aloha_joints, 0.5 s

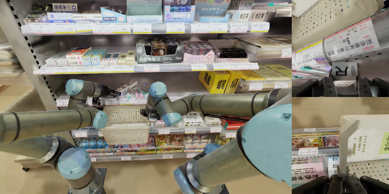R joints 118 -109 140 -146 -96 29, 301 -26 730, 41 11 -91, 1 99 12, 4. L joints 57 -115 148 -180 -92 1, 425 177 842, 69 -48 -55, 57 82 0, 37. Camera -329 15 1316, 83 -3 -56, -4 -100 -1
[0.996, -2.014, 2.584, -3.144, -1.602, 0.025, 0.42, 2.054, -1.908, 2.447, -2.545, -1.671, 0.507, 0.05]

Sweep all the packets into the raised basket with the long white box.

[0.860, -2.015, 2.584, -3.141, -1.487, -0.050, 0.00, 1.974, -1.975, 2.486, -2.521, -1.637, 0.431, 0.01]
